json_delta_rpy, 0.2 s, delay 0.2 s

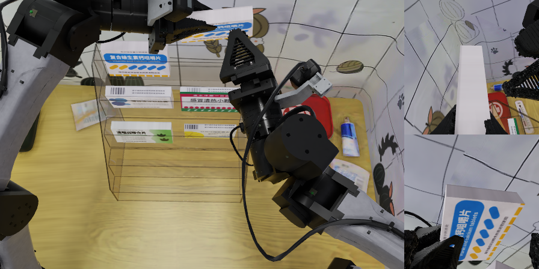R 317 -98 431, 96 20 17, 24 -34 -91, 94. L 363 -45 448, 11 -96 -24, -92 -1 -38, 19. Camera -47 -26 869, 45 -1 -89, -1 -100 1

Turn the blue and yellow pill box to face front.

{"right": {"position": {"x": -0.4, "y": -1.5, "z": 0.9}, "rotation": {"roll": -0.2, "pitch": -0.2, "yaw": 0.0}}, "left": {"position": {"x": -0.8, "y": -0.7, "z": -2.9}, "rotation": {"roll": 0.3, "pitch": -0.1, "yaw": 0.0}, "grip": 0.16}}
